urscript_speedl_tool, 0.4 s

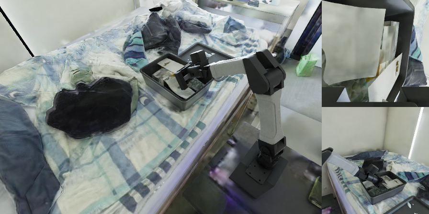R 109 632 805, -55 58 60, -41 -81 41, 26. Camera 722, -3 76 65, 100 4 0

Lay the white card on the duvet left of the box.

speedl(in_tool([0.000, 0.001, 0.000, 0.00, 0.00, -0.01]), a=5)
rq_move(158)
